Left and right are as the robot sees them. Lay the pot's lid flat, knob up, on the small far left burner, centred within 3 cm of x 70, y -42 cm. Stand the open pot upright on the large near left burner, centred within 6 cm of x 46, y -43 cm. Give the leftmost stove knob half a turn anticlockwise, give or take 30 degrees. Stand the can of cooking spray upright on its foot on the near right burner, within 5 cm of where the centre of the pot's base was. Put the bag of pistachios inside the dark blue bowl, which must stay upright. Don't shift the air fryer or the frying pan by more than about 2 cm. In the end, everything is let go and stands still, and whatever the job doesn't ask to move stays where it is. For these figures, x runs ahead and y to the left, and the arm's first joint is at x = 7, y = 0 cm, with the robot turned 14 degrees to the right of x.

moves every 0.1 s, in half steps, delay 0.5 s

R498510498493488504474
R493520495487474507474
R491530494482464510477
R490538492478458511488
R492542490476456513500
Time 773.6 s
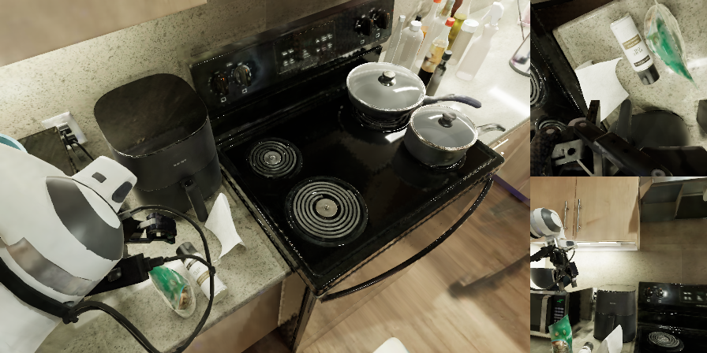C554 R447648321520595523405524483088e511561216

R491542488476456513500
R491538488478458513500
R491534488480462512500
R492530490482466512500
R492526490484470512500
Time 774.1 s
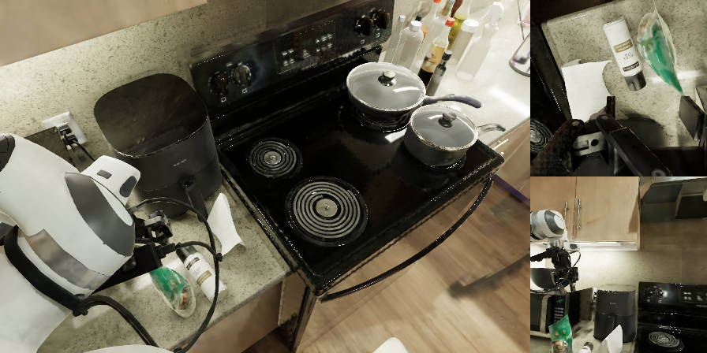C554 R446652321513598517409519463061e512560219

R492526490486472509500
R492524491486472509500
R492522491488476509500
R493514495491484508500
R493508497495490507500
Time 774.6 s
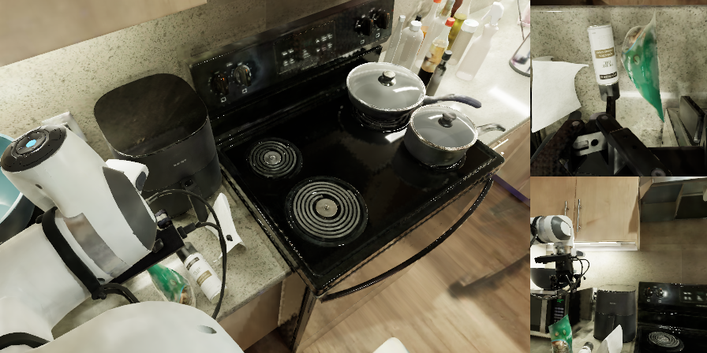C554 R445657320506600507418509443061e513559224

R493504497497494507500
R495500497499496504500
R495500497
R495500497
hold
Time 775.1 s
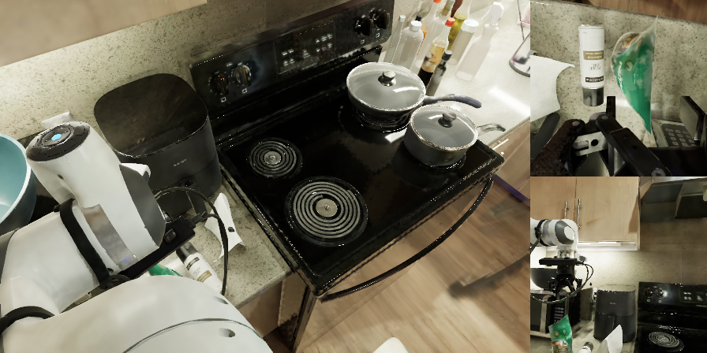C554 R444660319502600501426502433061e513559227

hold
hold
hold
hold
hold
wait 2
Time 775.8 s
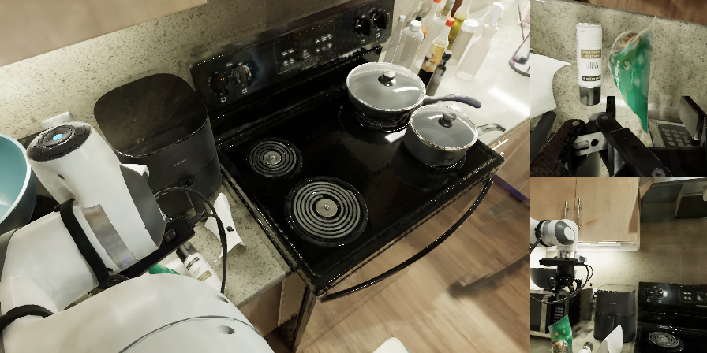C554 R443661318501600500427501431061e513559227

hold
R501522496505500495500
R498540492512502489500
R496562491517504482500
R496576491521506475500
R499584496521506475500
R501588504520506477500
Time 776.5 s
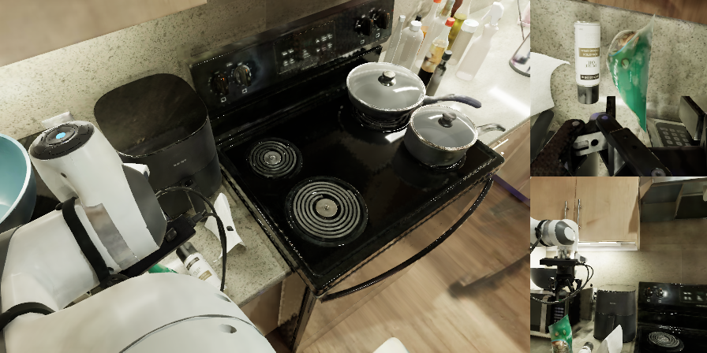C554 R443661318500600500428500431061e513559227

R506562511513506485500
R510556516510506490500
R511548522509506492500
R511546522509504492500
R508536517507504494500
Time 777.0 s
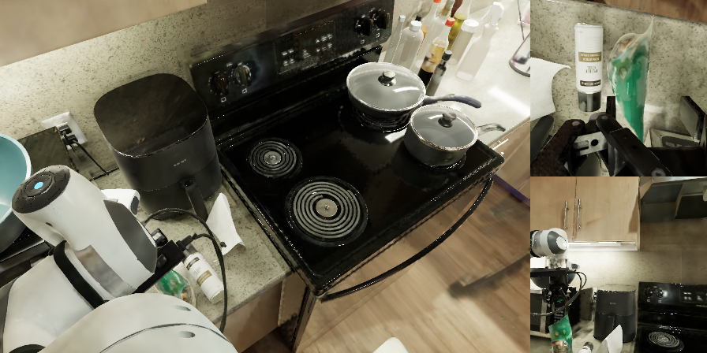C554 R441672315509599508428512431061e510559229

R507532515505504495500
R507528513505504495500
R507524515505504495500
R507524513505504495500
R507522513507504494500
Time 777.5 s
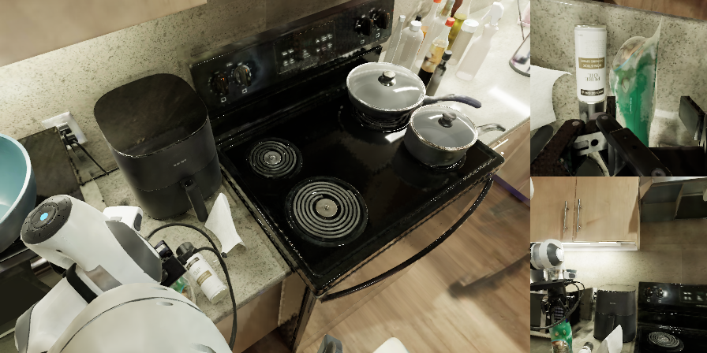C554 R442683316513599511428517432061e506558235

R505522513507504494500
R504522511505504497500
R504518511505502497500
R504512511505502497500
R504506511505502495500
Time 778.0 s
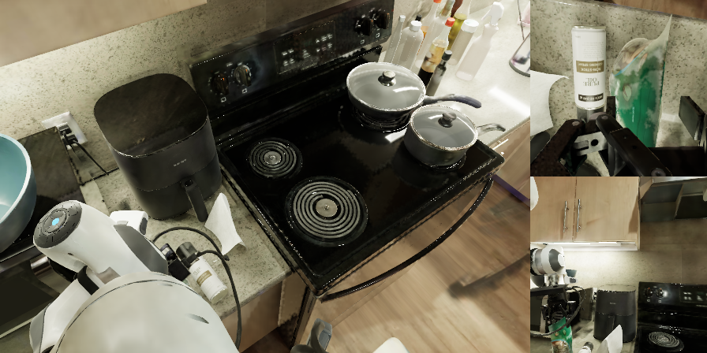C554 R443687317513599511428517433061e505559238

R504504509505502495500
R504502509505504495500
R504502509505504495500
R504502509505504495500
R504502509505502495500
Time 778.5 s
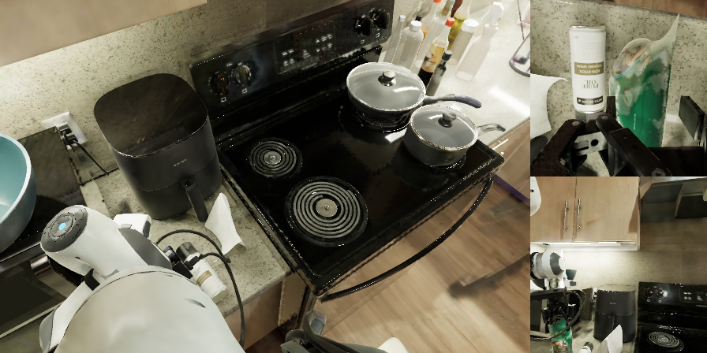C554 R443691317513599511428517433061e504559240

R504500509505502495500
R502500508505502497500
R502500508
R500500508
R502500508
R501500506
R501500506
R501500506
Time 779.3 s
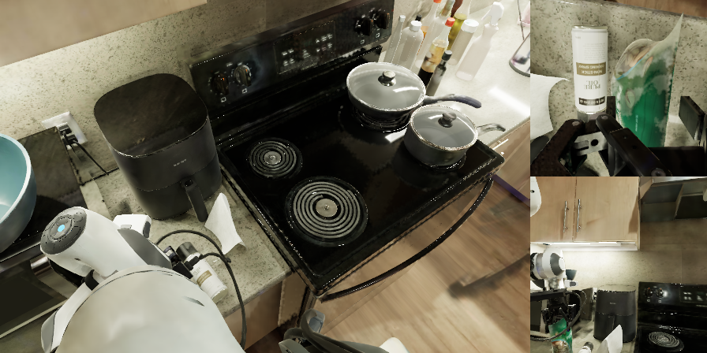C554 R444691317513598512428518433061e503559240

R501500506
R501500506
R501500506
R499500504
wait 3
R498500502500500500460
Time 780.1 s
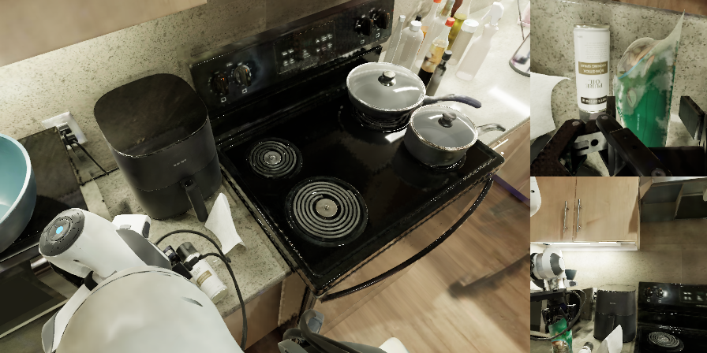C554 R444691318514598514428520434061e503559240

R498500502500500500460
R498500502500500500460
R498500502500500500460
R500500502498500500462
R500500502498500500469
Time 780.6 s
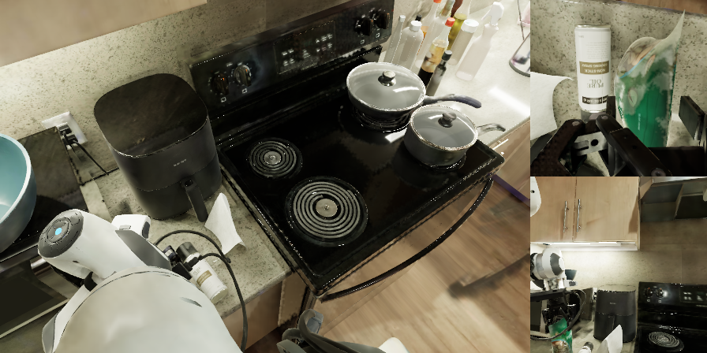C554 R444691318515598514428520434058e503559240

R500500502498500500469
R500500500498500500469
hold
hold
hold
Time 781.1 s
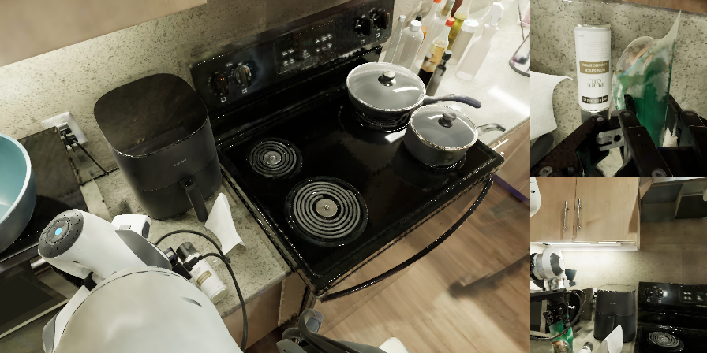C554 R444691318514598514428520434031e503559240

hold
R502478498
R505456493
R507416484499508504490
R511376473501516506490
R511360465502526512490
R507360456506534517490
R504380450505540522490
R503400448505546523490
R503420448503548524490
R504432450503548524490
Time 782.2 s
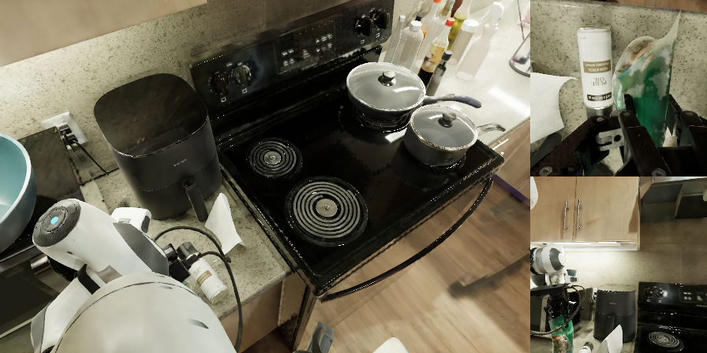C554 R444681318513598513422518440031e506559233

R502438451503548526490
R502438451503550526490
R501436449503550526490
R499436449503550526490
R497434449504548528490
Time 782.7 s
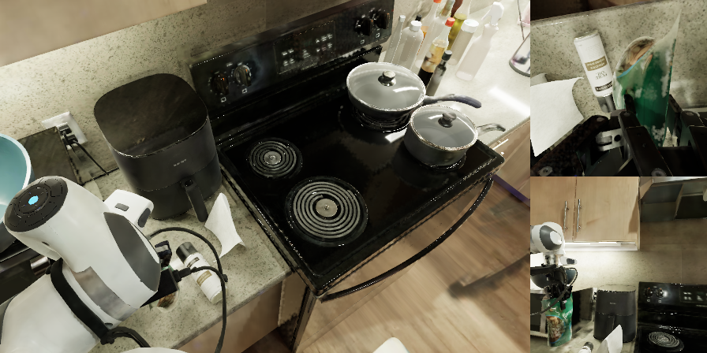C554 R443664314503599514407508464031e514561217

R495434448504548528490
R493432448504546530490
R493430446504546530490
R489426449505546532490
R487422450505544534490
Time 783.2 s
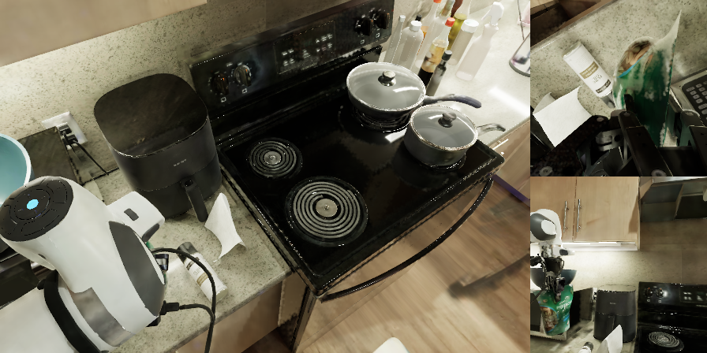C554 R442655310493598518400494495031e519564206

R481416451504542536490
R479410451504540538490
R470400453505534544490
R464392455508530545490
R449378460509520551490
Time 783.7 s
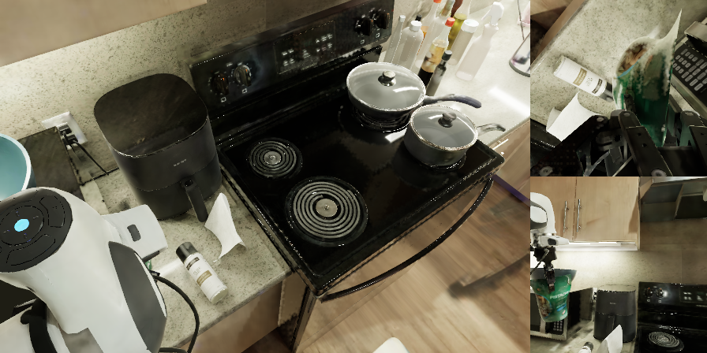C554 R439643305482595525406476523031e525571194

R435366465512510555490
R424358471514502556490
R417356477514496556490
R421372486511494551490
R427390493507494543490
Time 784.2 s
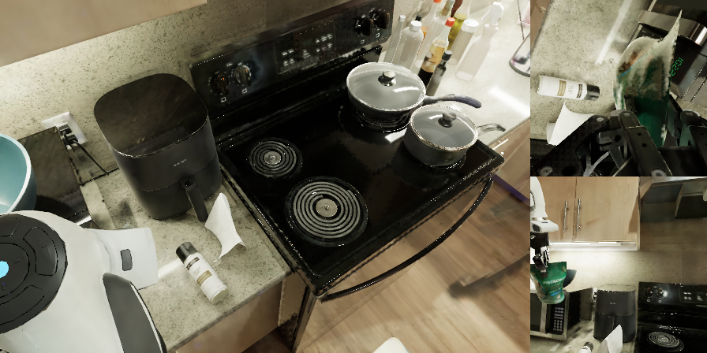C554 R434627300466588534421454541031e530578185

R427408503506494536490
R423418512505494532490
R420430519503494526490
R423442521502494520490
R428450519501494516490
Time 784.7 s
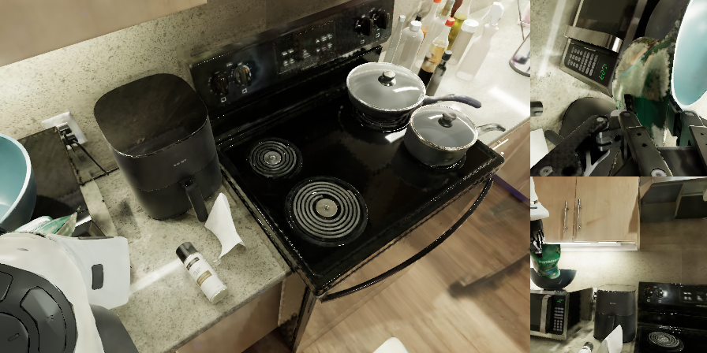C554 R421605298443570543439429535031e534581183

R445460512501494512490
R453464510500494510490
R459466507500494510490
R462466506502494510490
R464466506502494510490
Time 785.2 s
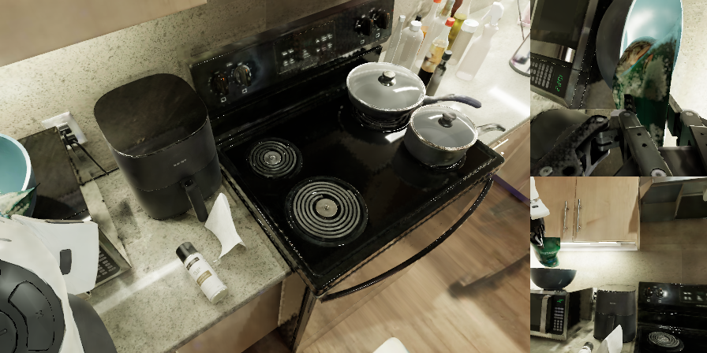C554 R412596302435561545448421532031e533577188

R466468505502494510490
R468468505502494508490
R470470504502496508490
R470470502502496508490
R476472501504496507490
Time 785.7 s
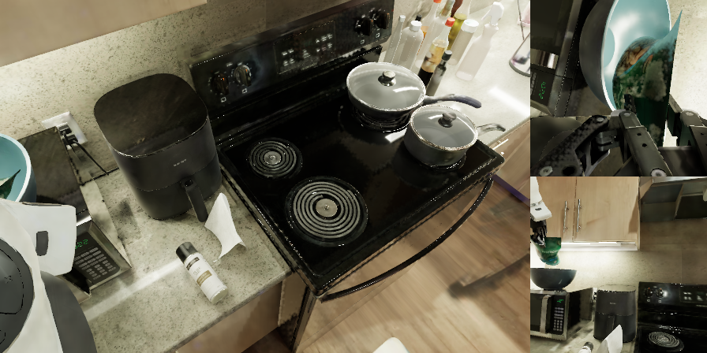C554 R405594305433559545450420532031e529572194

R482474500502496508490
R487474497501496506490
R489476496501496506490
R491474496501496506490
R491476496501496506490
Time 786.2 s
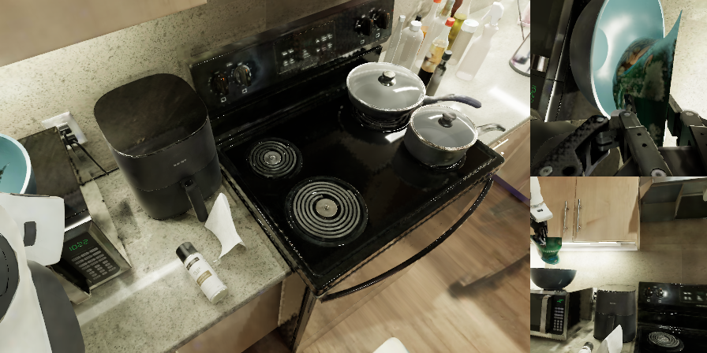C554 R402593307432558545451419531031e527570196

R491476496501496506490
R491476496501496506490
R491476496501496506490
R491476496501496506490
R493480495501498506490
R495486497
R498494500
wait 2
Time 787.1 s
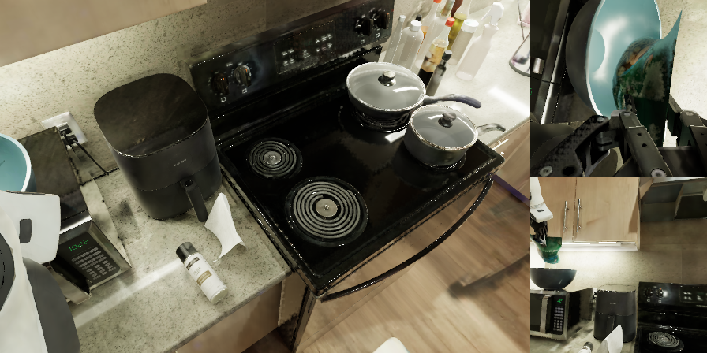C554 R401592307431558544451418531031e527569197

hold
R482504512500500498490
R465512526
R445520540497500495490
R431528551496500493490
R424534557496500491490
R421538560496502491490
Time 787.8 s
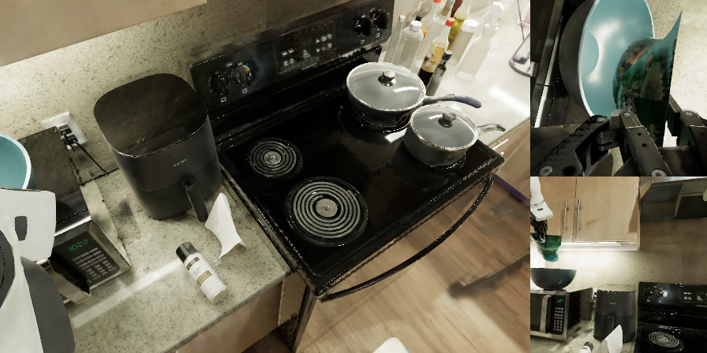C554 R400590306430556544453417530031e526569198

R424544557496502489490
R426548555496502489490
R430554548494502491490
R433558543494504493490
R437562538494504493490
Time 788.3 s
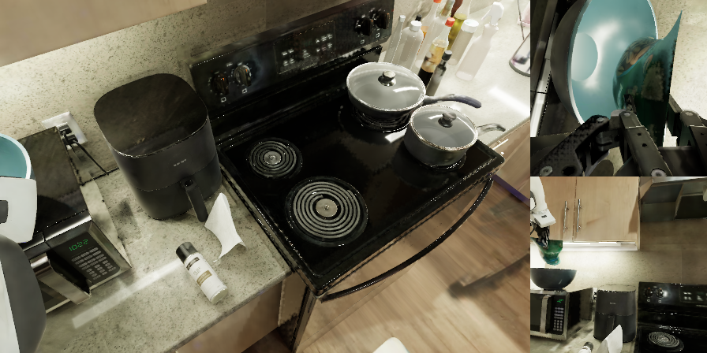C554 R391594313431559542450419532031e518565205

R440566535494504493490
R456546524495504495490
R459542521495502495490
R465538518495502495490
R464536516497504495490
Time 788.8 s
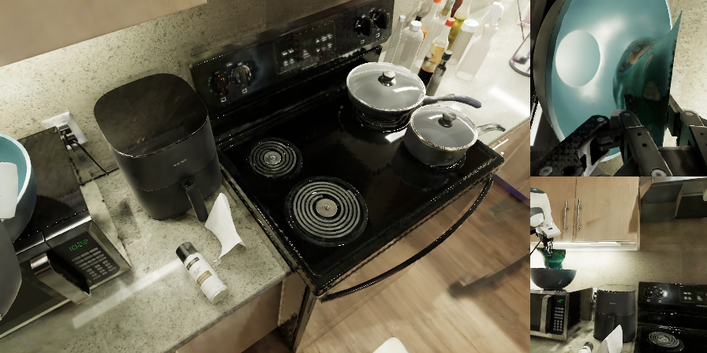C554 R379605322435564541445423533031e507560219

R474528512
R475524509
R479522507
R480520504498502498490
R482520504
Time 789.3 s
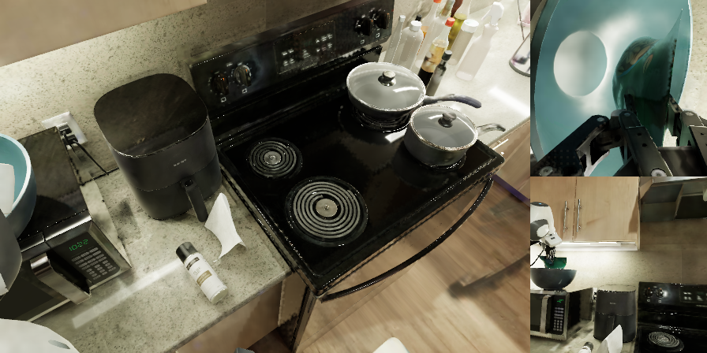C554 R372615327437568539442426535031e500559230

R484518503
R486516503499504496490
R486516501
R485514499
R489510498
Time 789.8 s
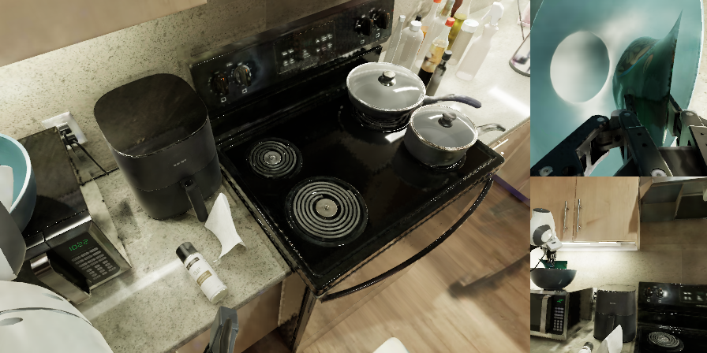C554 R368620329438569538442427536031e497560236

R493506495
R495504495
R497502495
R496502493
R498502492
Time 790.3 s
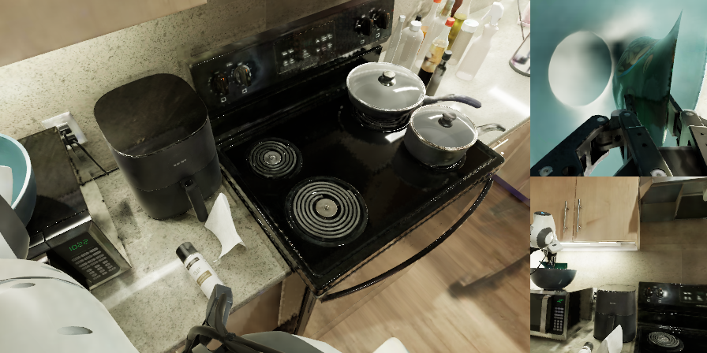C554 R366622331439570538441428537031e496560240

R498502492
R499502494
R499502494
R499502494
R498502492
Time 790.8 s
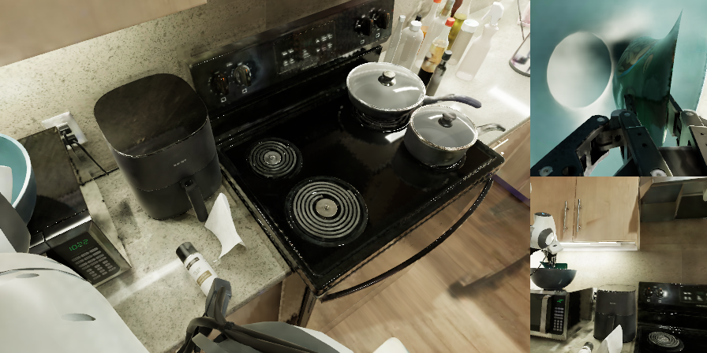C554 R365623331439570538441428537031e496560241

R498502492
R499502494
R501502496
R501502496
R501502496
R501502496
R501502496
R501502496
R501502496
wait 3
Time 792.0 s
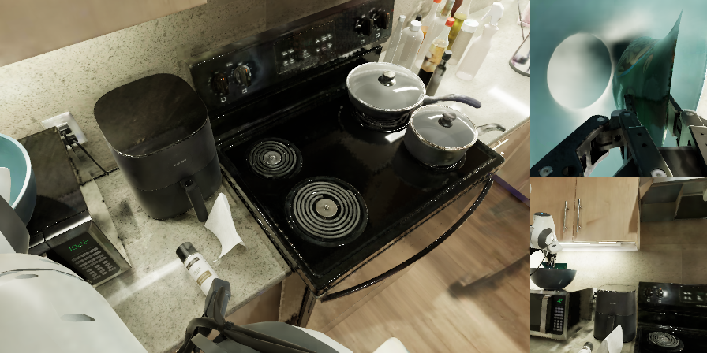C554 R365623331439570538441428537031e496560241

hold
hold
R502502500500500500522
R502502500500500500522
R502502500500500500522
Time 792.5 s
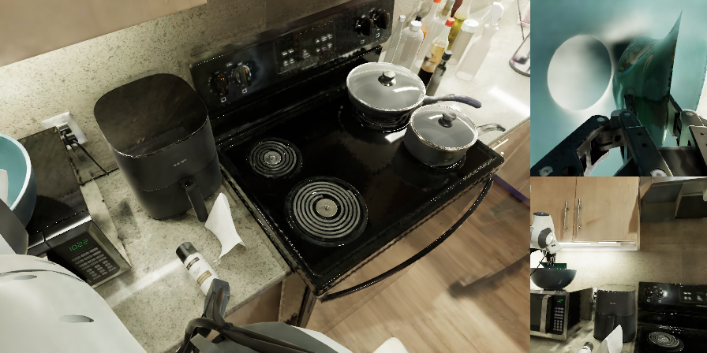C554 R365623330440570538441428538031e496560241

R503504497500500498514
R503504497
R503504497
R503504497
R503504497
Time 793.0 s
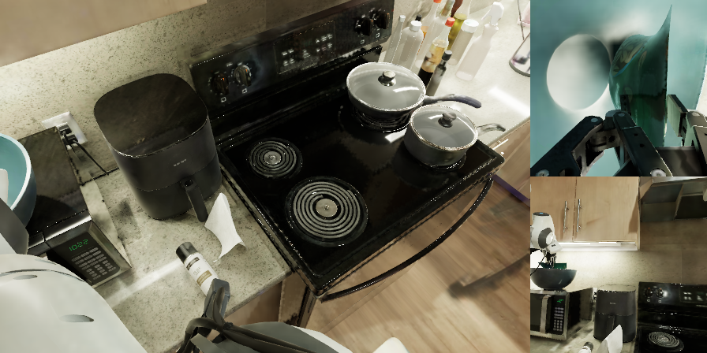C554 R365622330439569539442428537049e496560241

R503504497
R503504497
R503504497
R503504497
R516488490
R531470481
R545450472
R558436463
R564428456
R568428453
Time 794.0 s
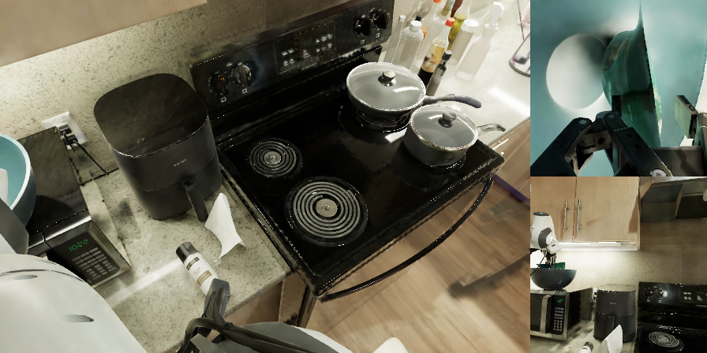C554 R365622330439570539441428537053e496560240

R572434454
R575440458498496500500
R583454466494500501500
R589464475491502504500
R593484486485504505500
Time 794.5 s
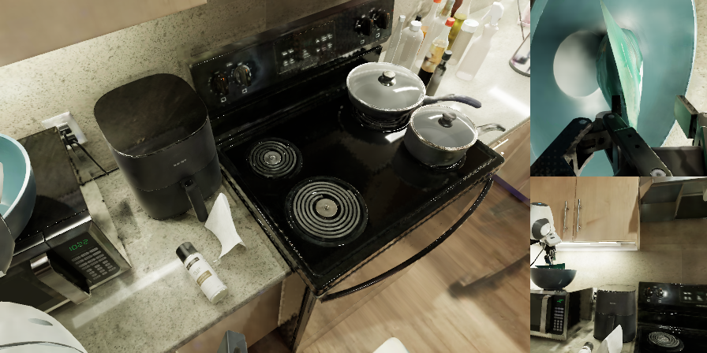C554 R371613327441570539442429539053e500560230

R597498496483506508500
R593514505479508508500
R590526510480510510500
R584532513478510511500
R583534515478508511500
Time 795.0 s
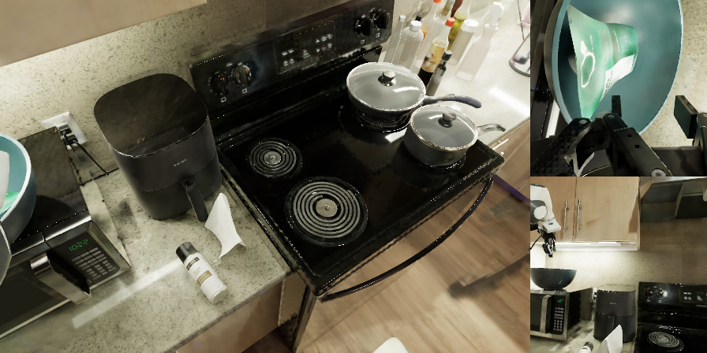C554 R387601322442571540444429544053e508561215

R579534516478508511500
R577534518478508513500
R574532521479510515500
R572532523479510517500
R569532528481510516500
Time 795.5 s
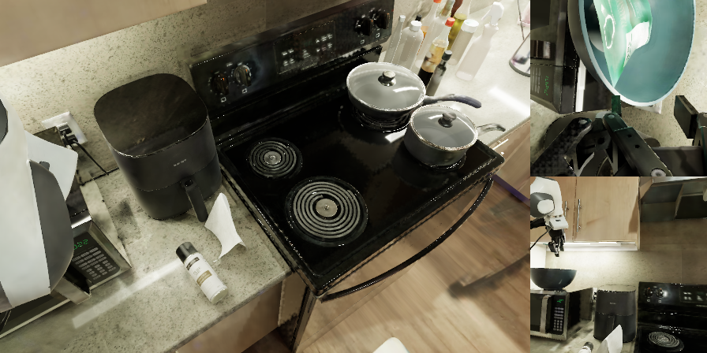C554 R405603327443573538454433558053e513563209

R568532533483512516500
R567532537483512516500
R566532539483512518500
R564532544483514518500
R561532548486514519500
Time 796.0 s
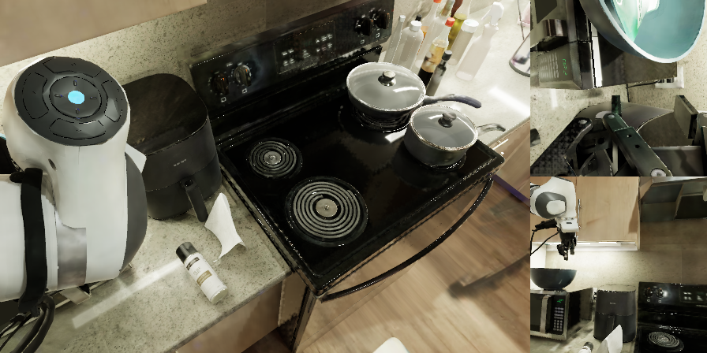C554 R420609334443574536466439572053e516563208

R558534553486514519500
R554534560488514519500
R553536566488514519500
R552536571490516521500
R552536573490516521500
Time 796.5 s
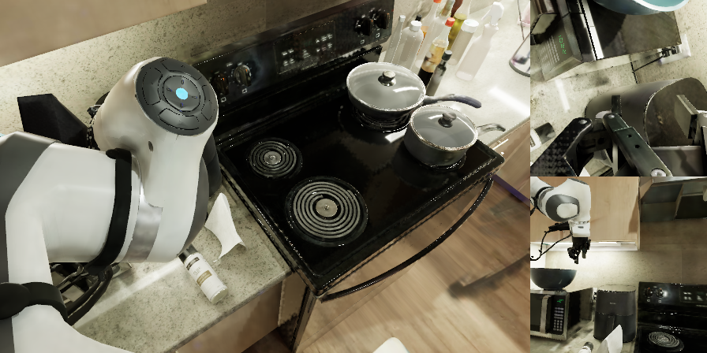C554 R435613342442572537483444581053e517563209

R553536577492518520500
R552536579492518518500
R552534583494520518500
R551532585494520518500
R551532587494520518500
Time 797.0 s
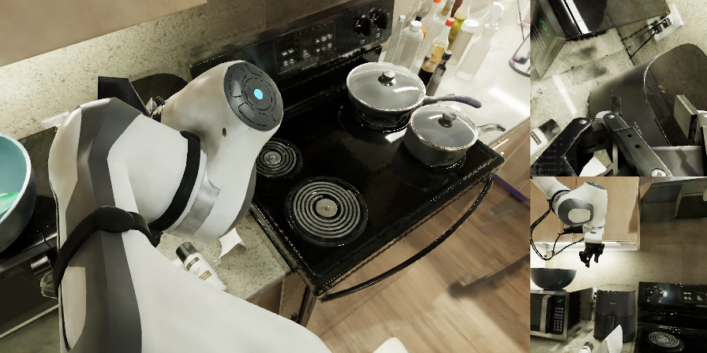C554 R447618352439569539500451587053e517561213

R554532589494520518500
R556534590494520518500
R556536590494520518500
R556536592493520516500
R553538595494522518500
